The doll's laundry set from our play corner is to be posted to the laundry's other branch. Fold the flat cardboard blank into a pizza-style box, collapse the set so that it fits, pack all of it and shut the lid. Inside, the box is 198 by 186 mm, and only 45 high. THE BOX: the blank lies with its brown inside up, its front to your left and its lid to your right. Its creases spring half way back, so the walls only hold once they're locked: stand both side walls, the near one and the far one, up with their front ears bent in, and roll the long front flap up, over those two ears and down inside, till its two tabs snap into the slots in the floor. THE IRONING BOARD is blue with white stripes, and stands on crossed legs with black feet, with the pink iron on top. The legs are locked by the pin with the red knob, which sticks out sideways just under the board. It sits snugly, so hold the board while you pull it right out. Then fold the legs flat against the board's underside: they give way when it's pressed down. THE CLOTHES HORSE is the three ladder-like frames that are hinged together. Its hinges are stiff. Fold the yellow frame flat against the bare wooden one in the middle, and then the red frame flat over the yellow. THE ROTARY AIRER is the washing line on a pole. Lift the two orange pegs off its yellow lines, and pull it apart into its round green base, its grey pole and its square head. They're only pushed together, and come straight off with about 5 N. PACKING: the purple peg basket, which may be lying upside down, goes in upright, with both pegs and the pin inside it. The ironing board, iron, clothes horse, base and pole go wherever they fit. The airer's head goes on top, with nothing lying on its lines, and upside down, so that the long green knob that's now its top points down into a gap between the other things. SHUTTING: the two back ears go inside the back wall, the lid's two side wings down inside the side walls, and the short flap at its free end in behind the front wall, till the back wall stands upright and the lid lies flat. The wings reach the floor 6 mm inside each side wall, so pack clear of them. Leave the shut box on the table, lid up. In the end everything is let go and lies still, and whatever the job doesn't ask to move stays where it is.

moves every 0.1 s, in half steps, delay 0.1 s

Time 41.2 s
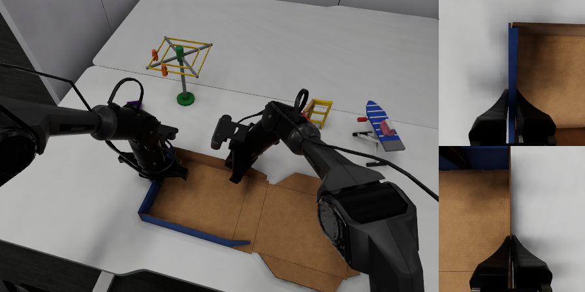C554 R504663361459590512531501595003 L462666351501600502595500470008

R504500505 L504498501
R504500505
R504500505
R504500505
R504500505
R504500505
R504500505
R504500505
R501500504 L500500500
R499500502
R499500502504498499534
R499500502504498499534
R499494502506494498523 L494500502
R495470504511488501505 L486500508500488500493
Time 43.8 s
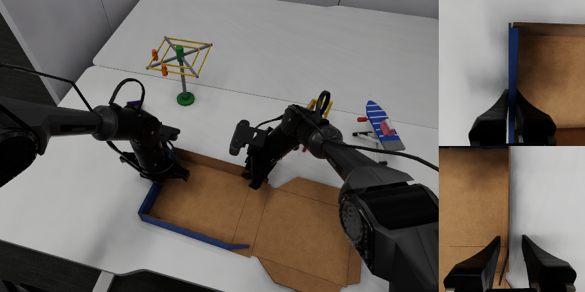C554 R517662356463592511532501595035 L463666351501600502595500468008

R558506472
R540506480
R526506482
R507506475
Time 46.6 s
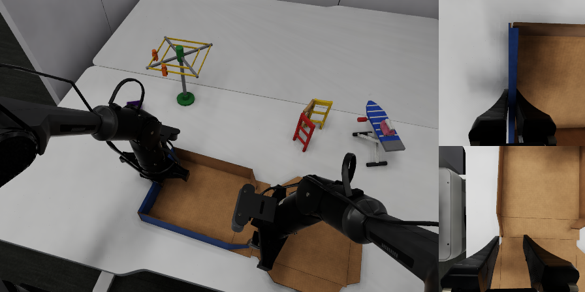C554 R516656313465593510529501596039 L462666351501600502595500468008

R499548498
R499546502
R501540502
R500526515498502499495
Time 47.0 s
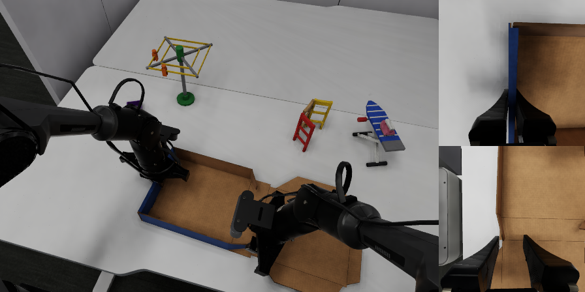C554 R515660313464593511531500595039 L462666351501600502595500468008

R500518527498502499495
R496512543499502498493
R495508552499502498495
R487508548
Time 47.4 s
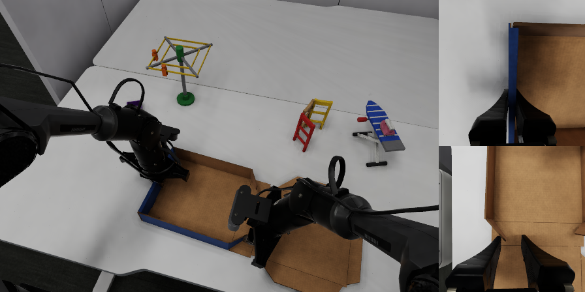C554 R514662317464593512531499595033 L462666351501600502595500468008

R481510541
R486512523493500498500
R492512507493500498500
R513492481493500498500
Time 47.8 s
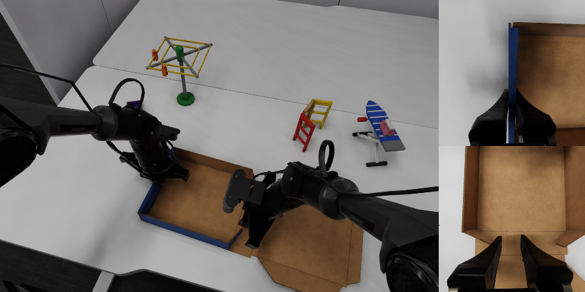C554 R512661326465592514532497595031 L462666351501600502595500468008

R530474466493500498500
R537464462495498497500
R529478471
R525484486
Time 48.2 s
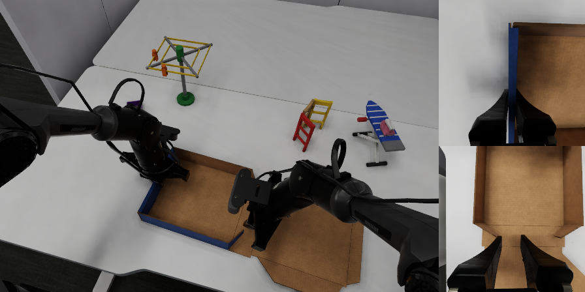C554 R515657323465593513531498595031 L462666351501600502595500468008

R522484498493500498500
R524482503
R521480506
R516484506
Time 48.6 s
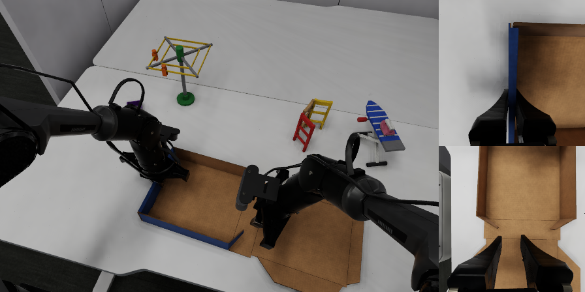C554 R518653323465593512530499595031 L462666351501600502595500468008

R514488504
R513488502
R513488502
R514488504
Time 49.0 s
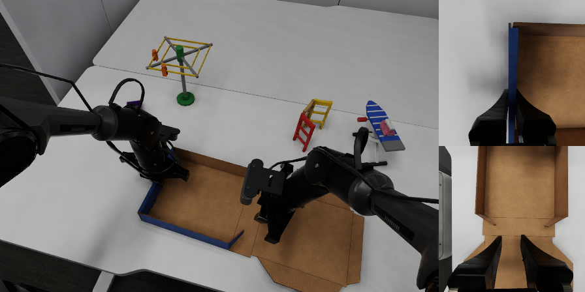C554 R520650324465593512530499595031 L462666351501600502595500468008

R511492503
R508498500
R506500498
R505502496
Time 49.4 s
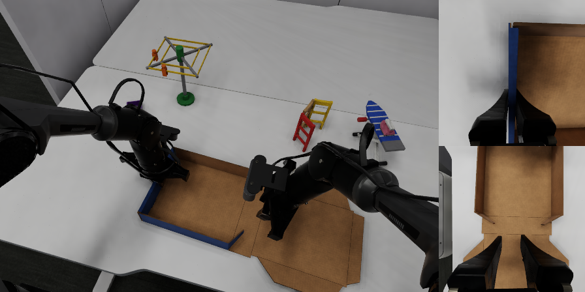C554 R521649325465593512530499595031 L462666351501600502595500468008

R506502498
R506502498
R504502499
hold
hold
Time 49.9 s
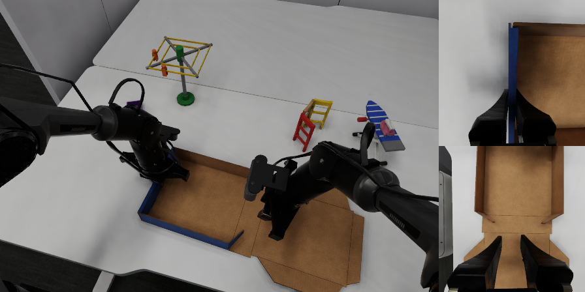C554 R522649325465593511531500595031 L462666351501600502595500468008

hold
R525494513502514501500
R552490528502528501500
R550490527504528501500 L500500500
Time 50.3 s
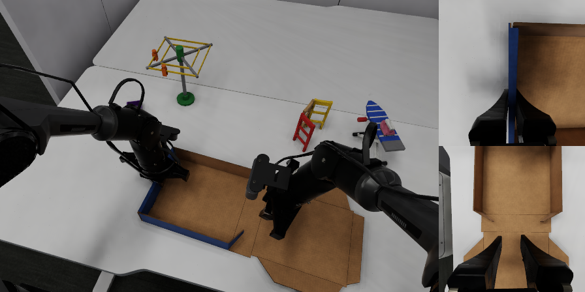C554 R524649325466593512534500594031 L462666351501600502595500468008

R555486531504532501500 L500500500500500500514
R561482538507534502500 L499500498500500500508
R553486536507530502500 L500500500
R558484541509532502500 L501500502500500500513
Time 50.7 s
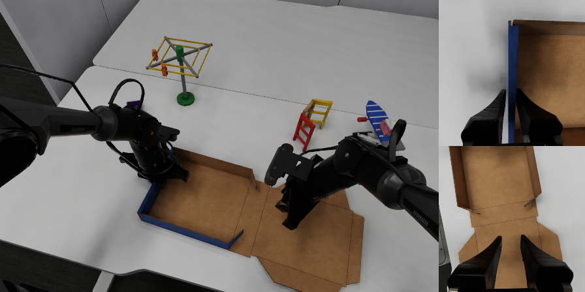C554 R532647329467593517548501588031 L462666350501600501595500468018

R563480544509534502500 L501498504502500499515
R553482538506528500500 L502498501502500499507
R551482539506528500505 L501468502
R551484537506528500505 L501440502
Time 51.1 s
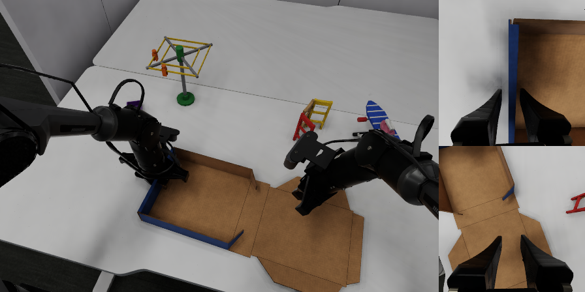C554 R542645335470592525564500577032 L462666350501600501595500468030

R555486538506530500500 L501418504
R565486541506534500500 L496426514504496499500
R573484547506538500500 L492442523506494498500
R558492539506530500500 L492464521504494501500
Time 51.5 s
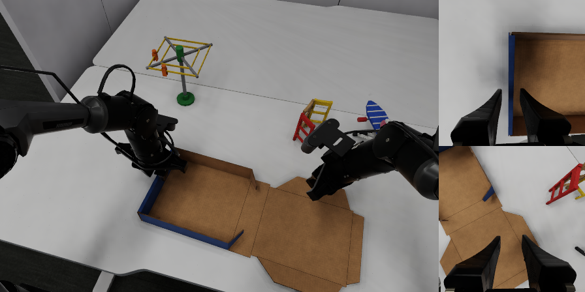C554 R551641341475592532576499565035 L462656351501600503595499468030

R555494538504530501500 L482476543510488499507
R558492539504532501500 L473482564516482499507
R555492538504530501500 L471486571518480499500
R555492536504530501505 L470488580520478498507
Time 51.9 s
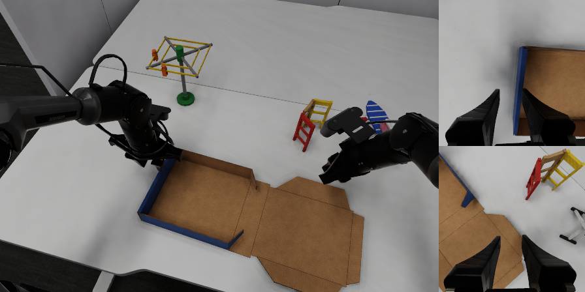C554 R560639345480591536585498552035 L459654356501600505596501473037

R555492536504530501505 L471494586522476498507
R558492539506530500500 L469494593524476497500
R542496529504522501500 L479494569518482499500
R542496529504522501500 L479494569518484499507
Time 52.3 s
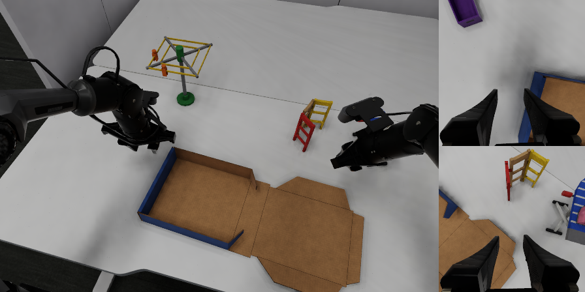C554 R569637351486590541593498536039 L453653369499599516599503487043

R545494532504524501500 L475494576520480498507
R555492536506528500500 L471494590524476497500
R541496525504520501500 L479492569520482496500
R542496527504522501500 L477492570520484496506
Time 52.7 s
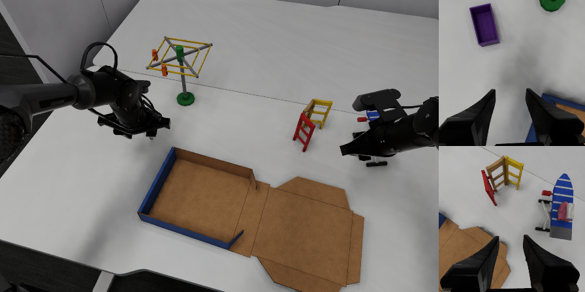C554 R577635355491589544597499523039 L449654379497597525600504498050

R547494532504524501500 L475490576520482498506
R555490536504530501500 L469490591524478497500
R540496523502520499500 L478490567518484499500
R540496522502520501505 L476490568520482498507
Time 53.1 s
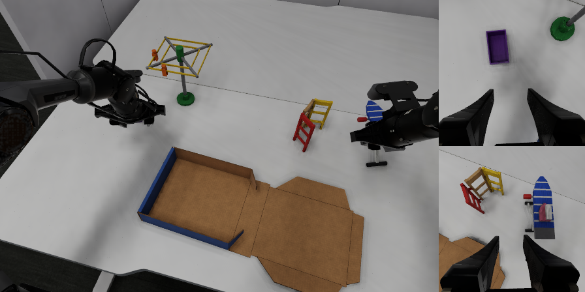C554 R583634360496588547599499511039 L445654389495595532600503507055

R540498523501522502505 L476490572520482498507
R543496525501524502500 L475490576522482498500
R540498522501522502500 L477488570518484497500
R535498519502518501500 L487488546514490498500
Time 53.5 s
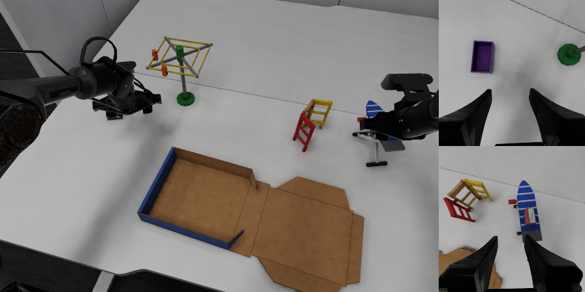C554 R591632364502588548600499497044 L440654399491591541598502518062

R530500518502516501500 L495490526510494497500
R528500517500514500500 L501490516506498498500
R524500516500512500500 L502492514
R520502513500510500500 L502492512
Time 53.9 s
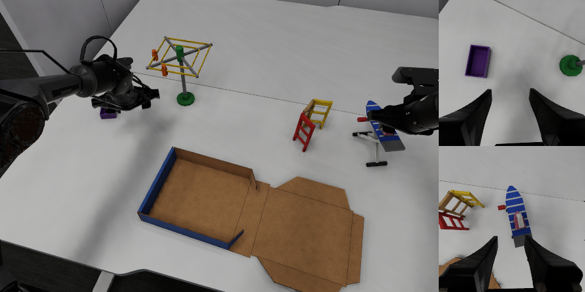C554 R596631367506587548599500487044 L438654403490590543598501521062

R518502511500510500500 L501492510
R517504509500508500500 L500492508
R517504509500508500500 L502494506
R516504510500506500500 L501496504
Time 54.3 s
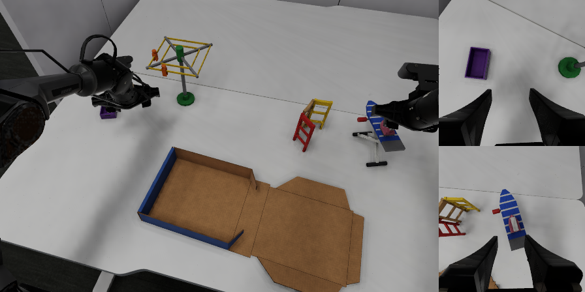C554 R599630368509587548598500482044 L439653404490589544598500521062

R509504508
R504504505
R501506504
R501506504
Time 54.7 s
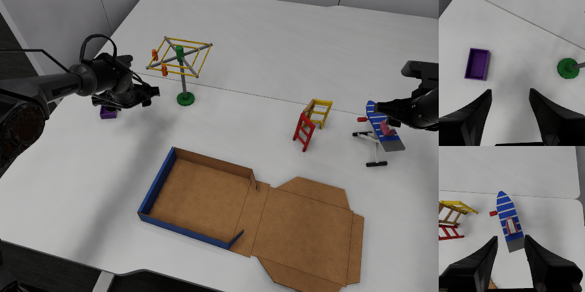C554 R600630369510587548598500480044 L439653404490589544598500521062

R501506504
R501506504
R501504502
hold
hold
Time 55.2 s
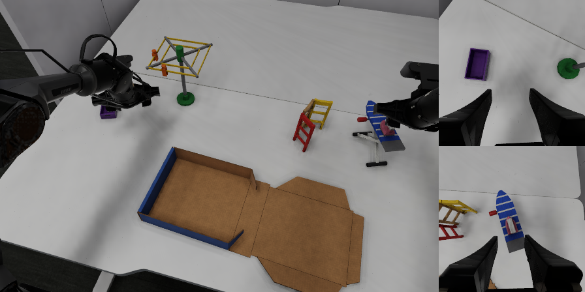C554 R600630369510588547598500480044 L439653404490589544598500521062

hold
R505512509502484499500
R507522517502470499500
R511534522501458498500
R507538525502452499500
R501526516502466499500
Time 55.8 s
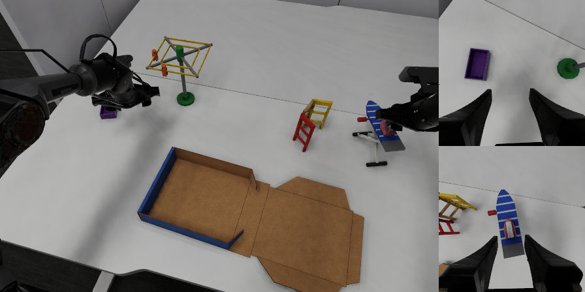C554 R602634371505587548600499491044 L439653404490589544598500521062

R496524514501480502500
R491522513501490502500
R492520515501492502500
R493520512501494502500
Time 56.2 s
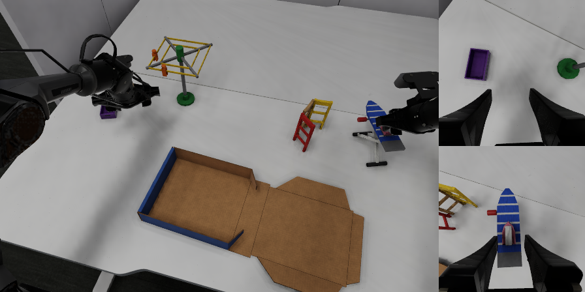C554 R603639373498587549600499506044 L439653404490589544598500521062

R494514514
R494512514
R494508514502496499500
R496508514
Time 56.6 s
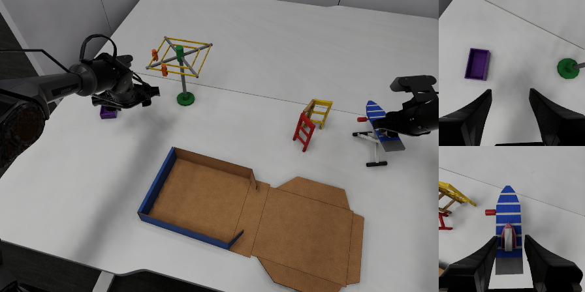C554 R602643375496588548600500507044 L439653404490589544598500521062

R496508514
R495504510
R496500507
R496496507
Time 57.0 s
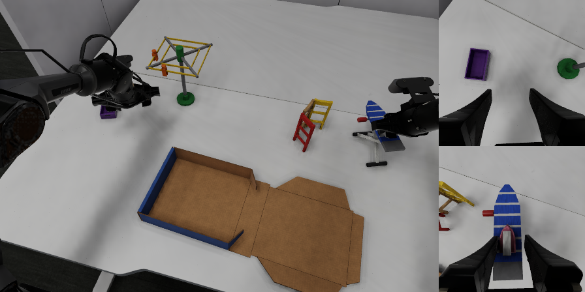C554 R603645376496588548600500508044 L439653404490589544598500521062

R493496506
R495496506
R493496506
R495496504
R495496504
R497498503
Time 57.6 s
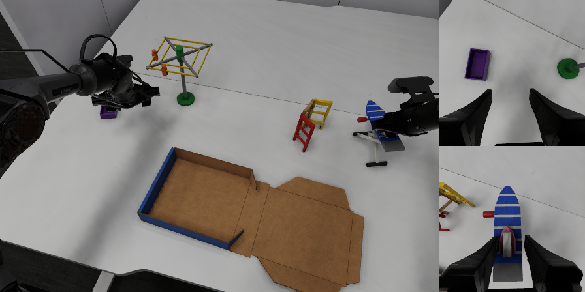C554 R603645376496587548600500508044 L439653404490589544598500521062

hold
hold
hold
hold
R500500500500500500468 L471500507500504500500
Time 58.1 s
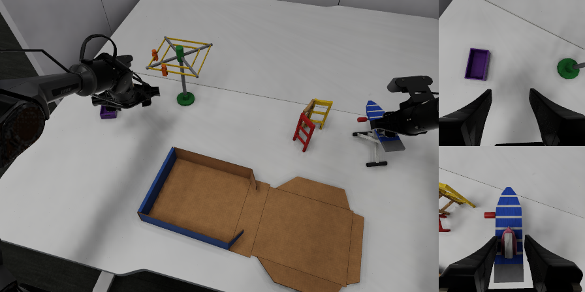C554 R602645376496587549600500509044 L439653404490589544598500521062

R500500500500500500468 L441500511500508500500
R500500500500500500481 L420502513501512502500
R499502498500500500489 L416502511498514501500
R499502498500500500489 L419502508498516501500
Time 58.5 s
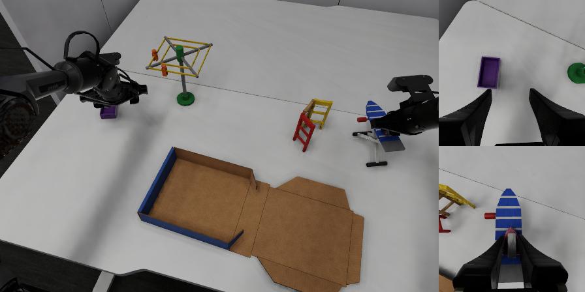C554 R602644377496587549600500509024 L429653407491589546598501517062

R499502498500500500489 L423502508498516501500
L451502502499510498500
L480502497499506498500
R496476495 L500502494
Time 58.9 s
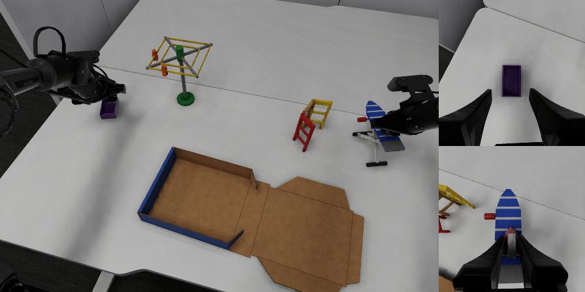C554 R602644377496587549600499509024 L416653409494589546599501511062

R494450493 L508502493
R479448494498496501490 L507500494
R467450493500492500490 L507502494
R443462492500486500490 L507500496
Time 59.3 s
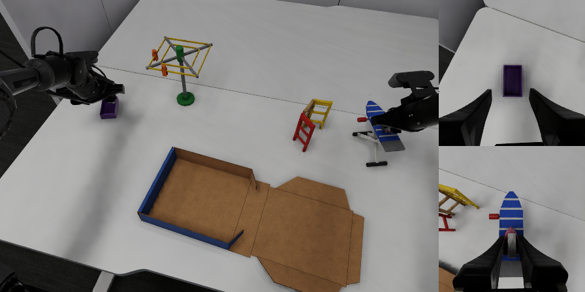C554 R600640377495587549599500510024 L416653409495589546599501510062

R425474487500480500490 L505500496
R412482485498476501490
R436486490500482500490
R439484493502484499490
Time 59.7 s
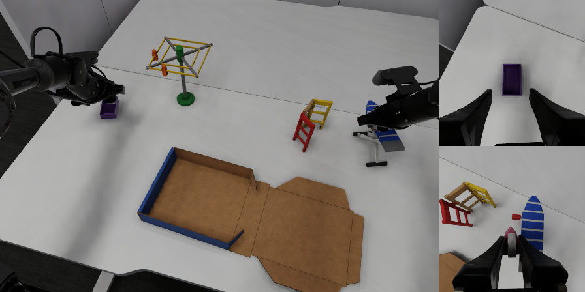C554 R589637375490588547598500520024 L417653408495589545599500510062

R433482491502482499490
R422482490502478499490
R440482495504484499490
R436484496504484499490
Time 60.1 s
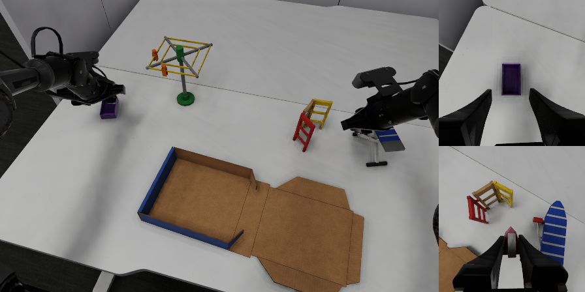C554 R577637373485588545595501531024 L417653408495589545599500510062

R431488493504482499490
R421490492504480499490
R440488495504484499490
R440490495502484501490
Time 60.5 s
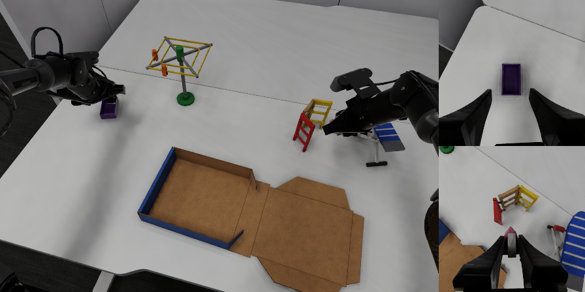C554 R566637371480588543591501541024 L417653408495589545599500510062

R434494495502482501490
R422496492502480499490
R442494494504484499490
R438494494504484499490
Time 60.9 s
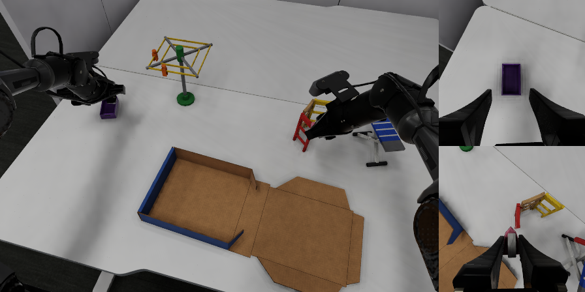C554 R555638370476588541587501550024 L417653408495589545599500510062

R431496493504482501490
R421498492504480501490
R440496495502484501490
R438496494502484501490
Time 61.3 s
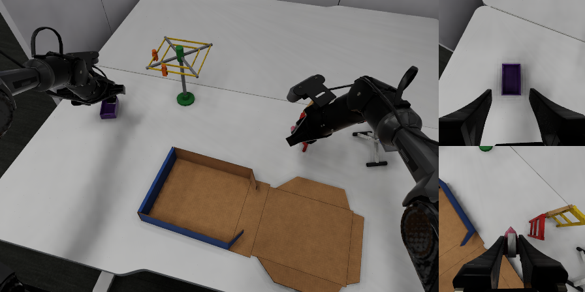C554 R543639368471588538581501559024 L417653408495589545599500510062

R429498494502482499490
R421502492502478499490
R439502493502484499490
R438506494502484499490
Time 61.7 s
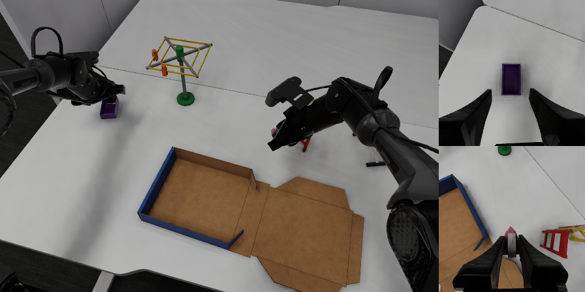C554 R533639367468588536576500566024 L417653408495589545599500510062

R430506496500482500490
R421510494500480500490
R440506495501484502490
R437508492501482502490
